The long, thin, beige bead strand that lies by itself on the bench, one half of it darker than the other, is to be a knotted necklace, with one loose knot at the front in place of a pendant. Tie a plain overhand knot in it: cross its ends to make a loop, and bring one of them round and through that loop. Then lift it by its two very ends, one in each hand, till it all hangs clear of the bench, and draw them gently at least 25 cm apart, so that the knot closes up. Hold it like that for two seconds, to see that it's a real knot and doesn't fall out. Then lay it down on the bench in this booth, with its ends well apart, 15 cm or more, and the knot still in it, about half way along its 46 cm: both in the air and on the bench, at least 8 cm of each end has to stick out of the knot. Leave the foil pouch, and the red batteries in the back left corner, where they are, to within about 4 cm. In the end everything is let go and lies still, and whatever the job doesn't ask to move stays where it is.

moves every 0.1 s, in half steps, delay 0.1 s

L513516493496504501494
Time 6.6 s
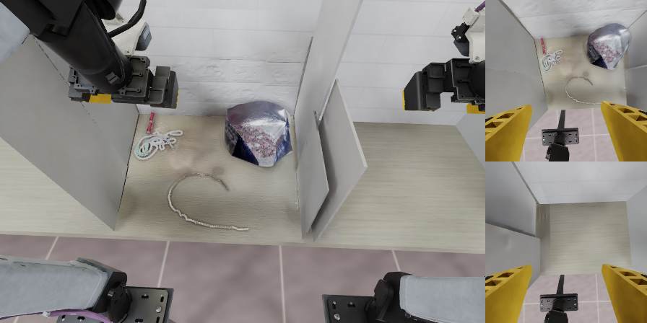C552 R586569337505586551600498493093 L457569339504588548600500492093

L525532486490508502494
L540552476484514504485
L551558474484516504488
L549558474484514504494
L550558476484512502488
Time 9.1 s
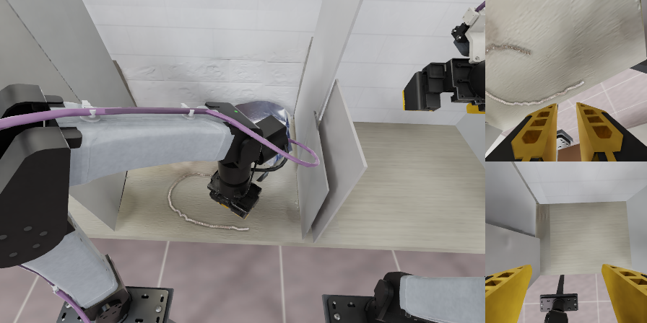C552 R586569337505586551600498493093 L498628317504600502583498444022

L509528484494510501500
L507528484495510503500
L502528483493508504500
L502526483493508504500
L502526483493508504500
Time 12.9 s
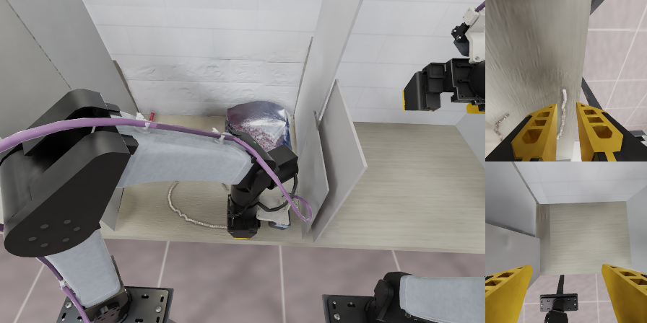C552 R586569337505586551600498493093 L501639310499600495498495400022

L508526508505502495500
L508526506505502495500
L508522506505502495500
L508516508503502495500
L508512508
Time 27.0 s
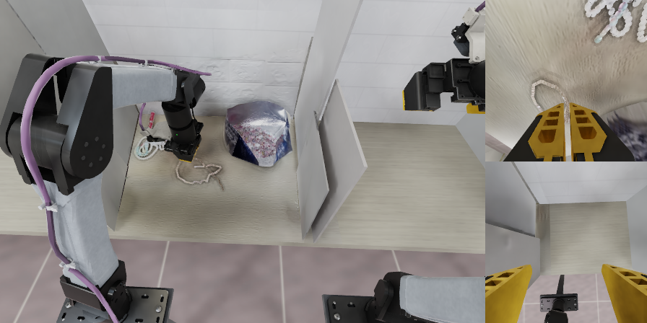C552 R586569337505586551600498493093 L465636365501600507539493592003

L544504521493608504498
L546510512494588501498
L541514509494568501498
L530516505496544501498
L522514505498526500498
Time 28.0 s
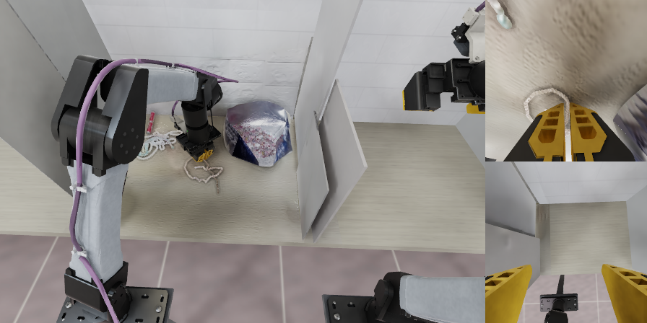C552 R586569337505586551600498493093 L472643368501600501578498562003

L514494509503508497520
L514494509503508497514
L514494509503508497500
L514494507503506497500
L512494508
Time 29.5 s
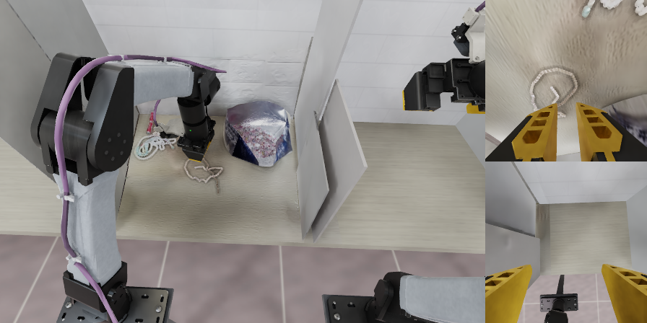C552 R586569337505586551600498493093 L470635364499600505517495598022

L482478473496462501500
L482482473496476501500
L482480473496484501500
L482480473496486501500
L485480481498490500500
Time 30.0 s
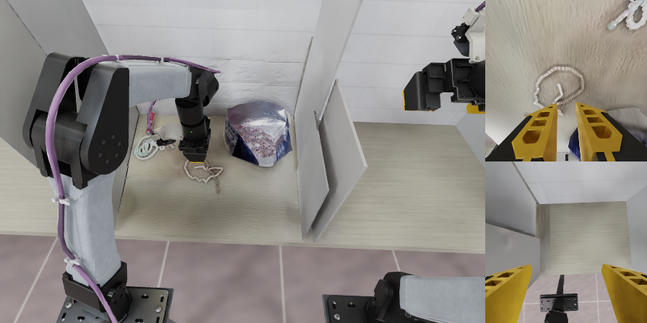C552 R586569337505586551600498493093 L470635363499600504504496600022

L487486489498494500500
L492498492
L496504493
L499504494
hold
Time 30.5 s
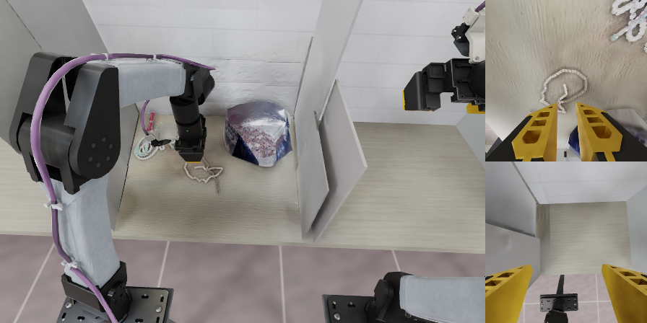C552 R586569337505586551600498493093 L468632361498600503500497600022

hold
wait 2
L500518500500496500500
L500532498500492500500
L500530502500492500500
L505530511506492499500
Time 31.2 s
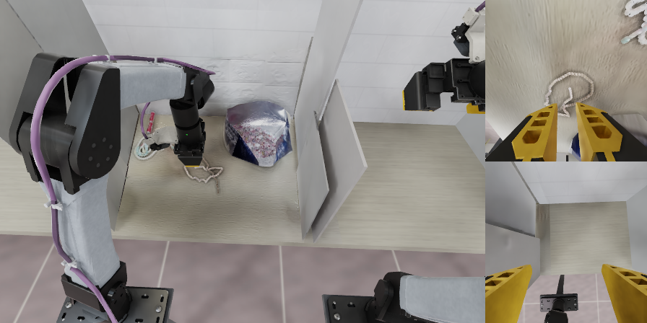C552 R586569337505586551600498493093 L467635358497600500499499600022

L509532521508494498500
L506530517506494499500
L508530519506496499500
L508534519506498499500
L507538515
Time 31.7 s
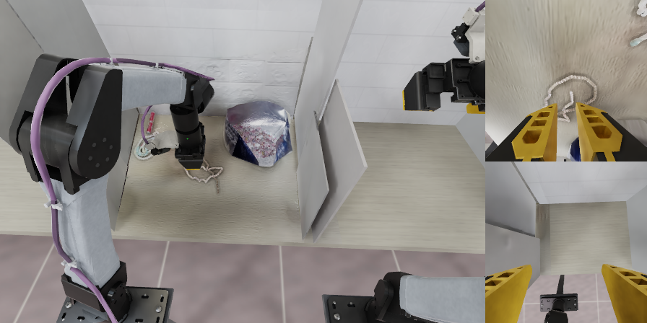C552 R586569337505586551600498493093 L467637359498600502496498600022

L507538515
L507540515
L507542515
L507542513
L507538511
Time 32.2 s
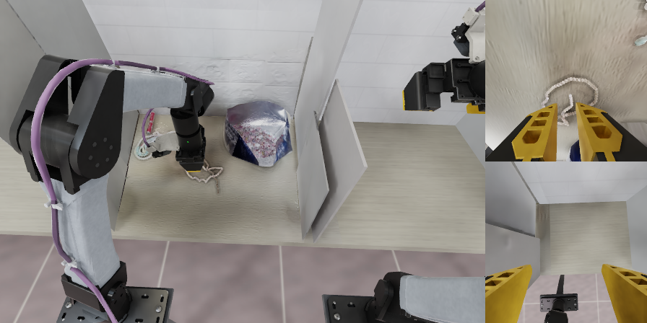C552 R586569337505586551600498493093 L467640359498600503496496600022

L507532511
L507530511
L507530511
L504530509
L504524507
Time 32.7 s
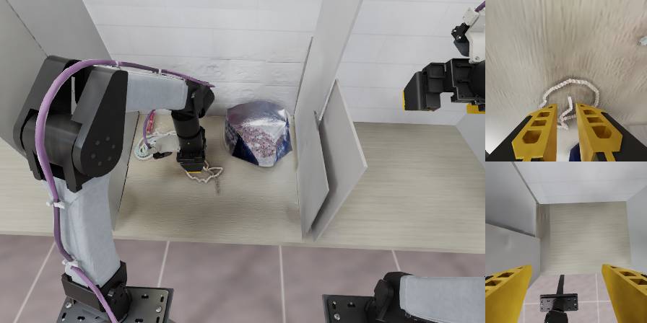C552 R586569337505586551600498493093 L467642359498600503495497600022

L503512505
L503504505
hold
hold
hold
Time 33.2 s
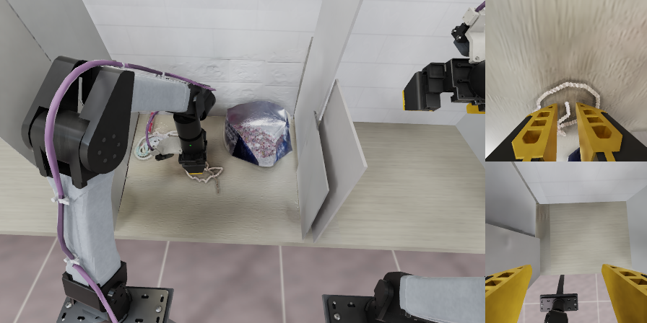C552 R586569337505586551600498493093 L467644360498600504495496600022

hold
R479490490502496502485 L500500500498500500479
R457480483507494505485 L500500500498500500479
R436468472510492506465 L500500500500500500493
R423458458512490508473
R421456450512492509486
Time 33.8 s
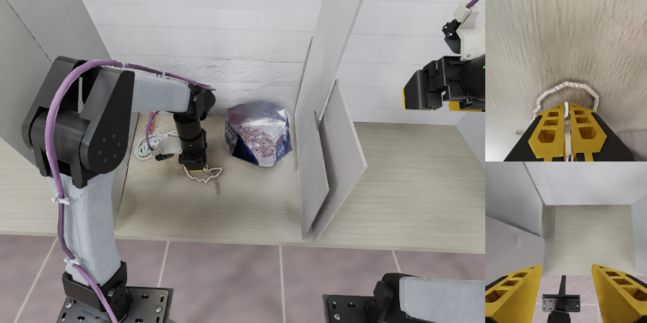C552 R578567336500584554600501499052 L467644360498600503495496600003

R448466461508498508500
R449468465510498508471
R443468466510498508471
R427464461512494508485
R447468467512500506500
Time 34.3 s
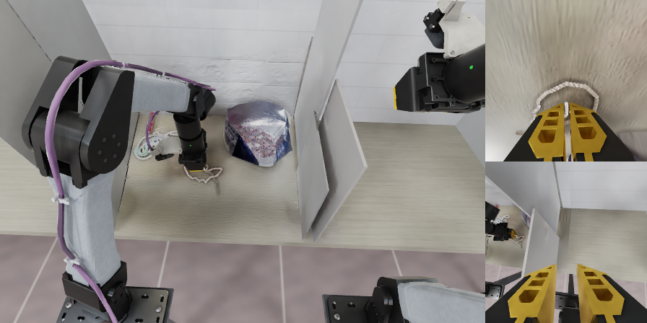C552 R563562330490581558599506509023 L467644360498600503495496600003

R452474472504502509500 L498490502500508500498
R448478477498502511500 L495480503500516500498
R432482479495498513500 L493470506500524500498
R445490486494500510500 L493468506500524500498
R446500490492502510500 L489464505500526500498
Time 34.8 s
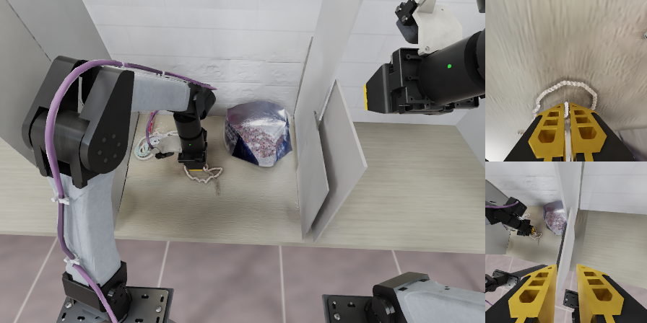C552 R548559326479579558598514517023 L468642361499600504502496600003

R441502493490502510500 L484462504498530500498
R424500491491498512500 L479456505498532500498
R444496497494500510500 L483458506500528500498
R444500498494500512500 L481464504500528500498
R439502502495498515500 L481466504500532500498
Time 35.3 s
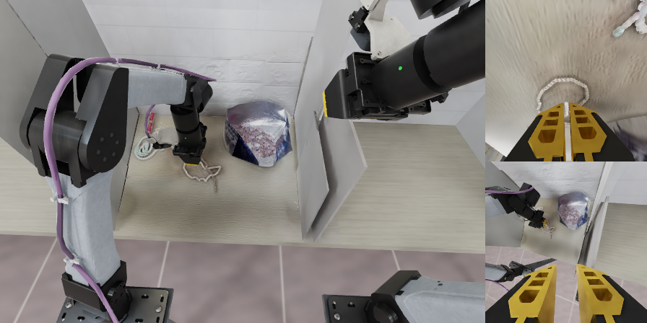C552 R535561324472582550596521519023 L466640362499600503516497599003

R418504500496494517500 L478464509500534500498
R430502508498496517500 L481466508502528500498
R428518510495496513500 L481470508500530500498
R429536512495494513500 L479472507500532500498
R416550509494490512500 L476472512500536500498
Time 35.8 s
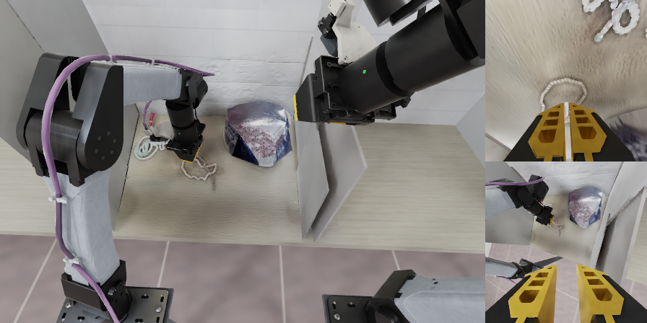C552 R524564323465582546594527522023 L464637364500600504532497595003

R430538510496492509500 L478476509500528500498
R438540514498494509500 L478478509500530500498
R444550515500494508500 L477480507498532500498
R443572513499494504500 L476480512498536500498
R451552511501494504500 L479482509498528500498
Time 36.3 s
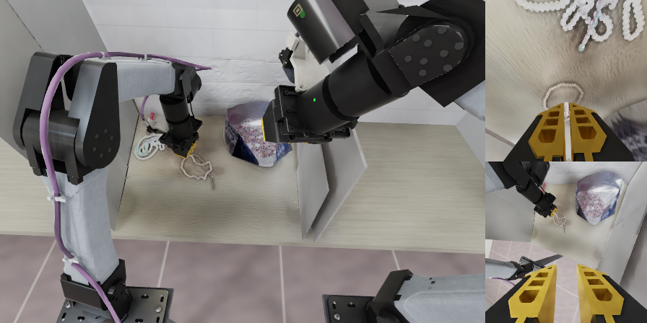C552 R515577323464585540593528525023 L461635367500600504547496588003

R452548515503494505500 L479482509500530500498
R451554518503494505500 L479480507498532500498
R450576516500494502500 L476478510500534500498
R458558514501494504500 L478480511500528500498
R457556516501494504500 L484482504500520500498
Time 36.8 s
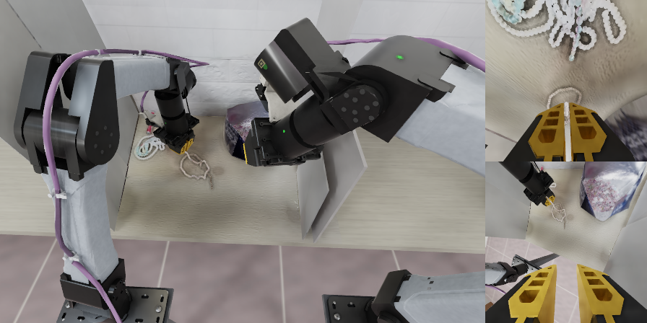C552 R509591323464586536592526528023 L458634369501600504560496580003

R455558517501494506500 L490484500498514500498
R450576514500492502500 L494486499500508500498
R457564510500494502500 L494486501500506500498
R456560514500492502500 L494486501
R454560521501492504500 L494486501
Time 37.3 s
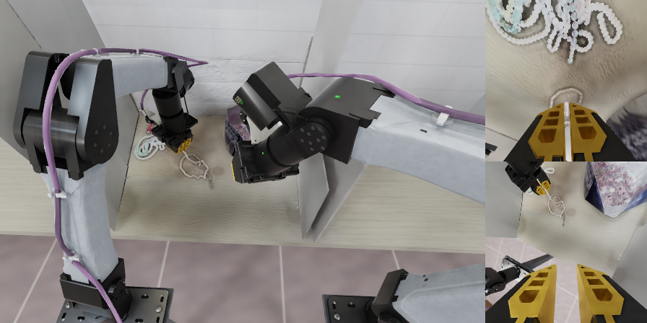C552 R504602325465587534592525530023 L458634369501600503563497577003

R450572522500492502500 L496490501
R448584524503492495500 L498492498
R447582527508494490500 L500494500
R454558525510494491500 L500494502
R461556536515498486500 L500494502
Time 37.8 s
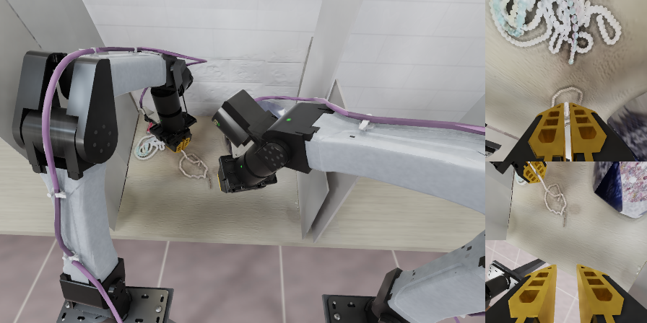C552 R497617328468589531592522532023 L457633368501600502564498576003

R465558545517500484500 L500494502
R469548542517500486500 L500494502
R465540545517498486500 L500494502
R461524546520498489500 L500494502
R459522546521498491500 L500494502
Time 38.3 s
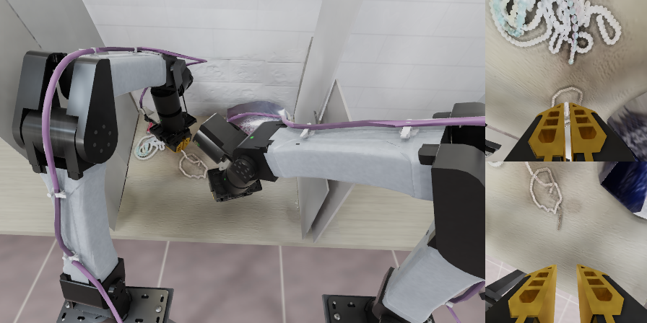C552 R492629333478591535594510533023 L457633368501600502564498576003

R466524541516498490500 L500494502
R478514530513498493500 L500494502
R478508530513498493500 L500494502
R480506527513498495500 L500494502
R477510526513498493500 L500494502
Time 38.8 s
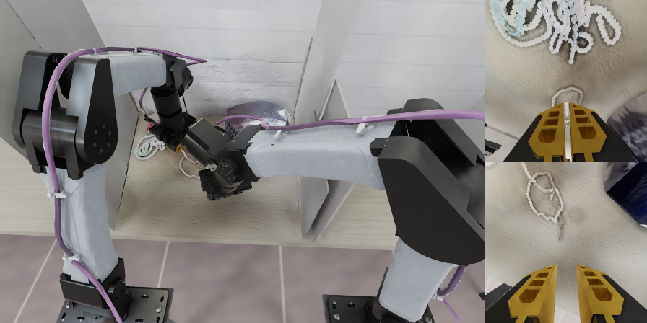C552 R489633336481591538594505533023 L457633368501600502564498576003

R481514523511498493500 L500496502
R481512523511498493500 L500496502
R481510523511498493500
R481510523511498493500
R484506518509498496500
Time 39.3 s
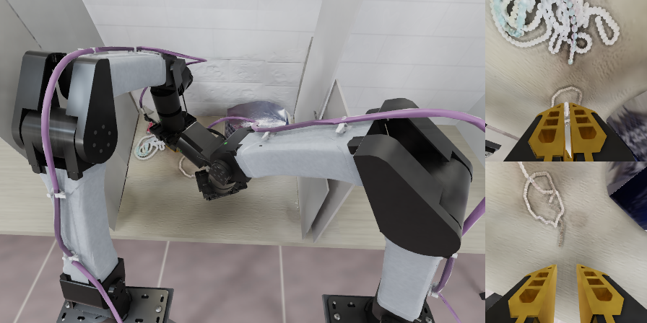C552 R487636338485590540594502533023 L457633369501600503564497576003

R487504515507498496500
R489500515507498496500
R489500515507498496500
R489500515507498496500
R491502512507496496500
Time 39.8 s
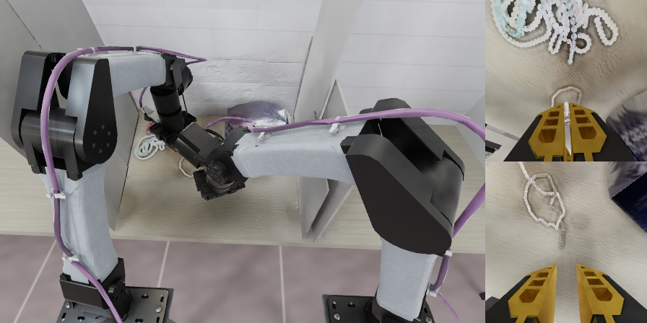C552 R486637339485590541594501533023 L457633369501600503564497576003

R492502510505498497500
R495500505
R497498505
hold
hold
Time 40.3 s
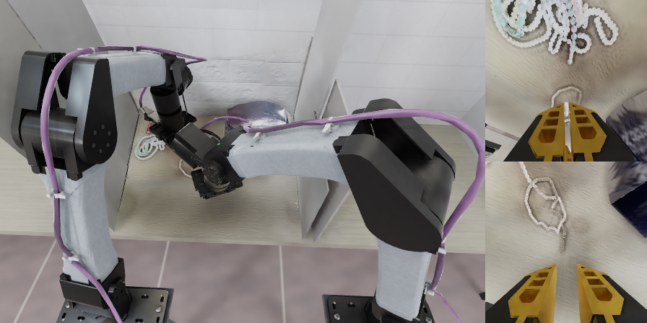C552 R485637340486589543594499534023 L457633369501600503564497576003

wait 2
R491506512498512500500
R483512522498524500500
R486512520498522500500
R501522512495526495500
R511526504492526494500
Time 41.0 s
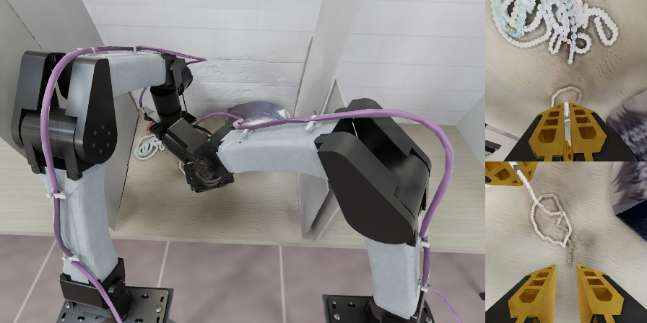C552 R481638345487588546596501527023 L457633369501600503564497576003

R507526505492526494500
R514528497492520494500
R520528489492514492500
R522528487492510492500
R520528487492506494500
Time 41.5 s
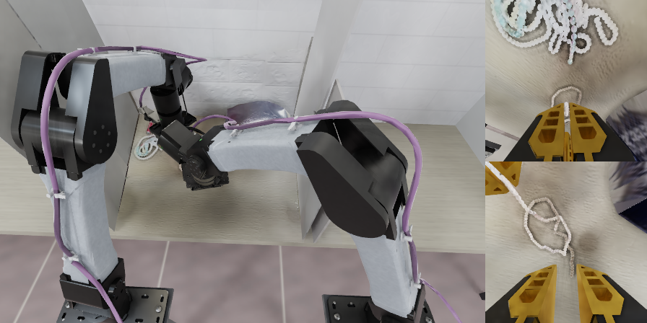C552 R479641347490588546598501518023 L457633369501600503564497576003

R520530487492506494500
R518532488494506493500
R518530488494506493500
R518526488495504495500
R516522488495504495500
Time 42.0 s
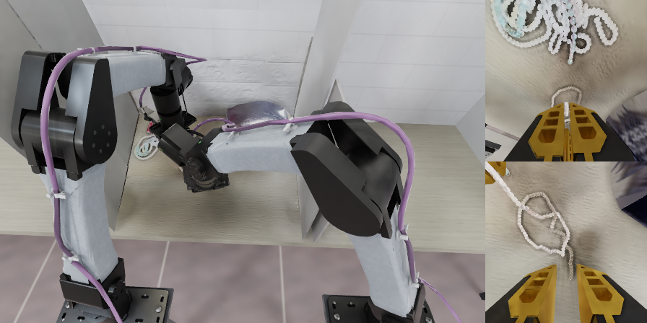C552 R480643347492589545598500518023 L457633369501600503564497576003

R516518488495504495500
R516518488495504495500
R516518488495504495500
R516518488495504495500
R516518488495502495500
R512514491
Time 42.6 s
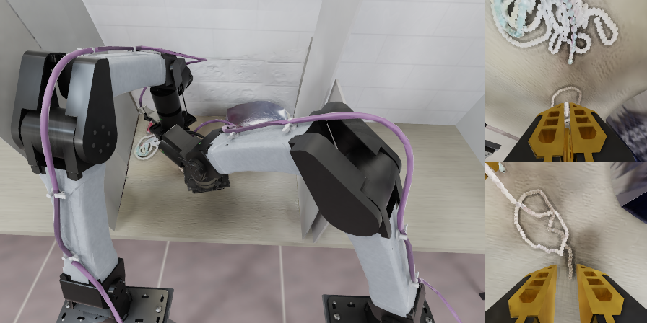C552 R481644346493589544599500516023 L457633369501600503564497576003

R509508494
R505504497
R505504497
R505504497
R505504497
R503504497
R503504497
R503504497
R503502497
R502502498
R502502498
R502502498
R503502497
hold
R502500498
R502500498500500500477
R502500498500500500477
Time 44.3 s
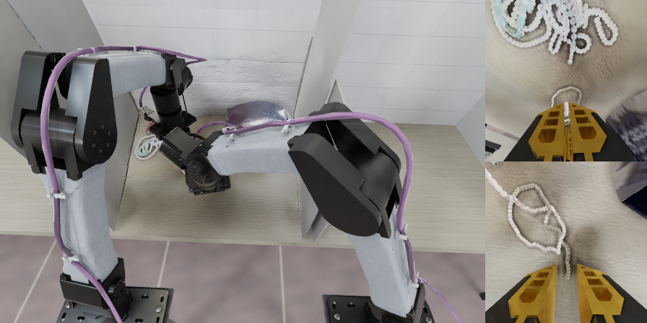C552 R481644346493589544599499516007 L457633369501600503564497576003

R503502497500500500493
hold
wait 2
R513488493491492496498 L494492491500504500498
R525474486482482492498 L490484484502508500498
R536458477471472488498 L484478477502512500498
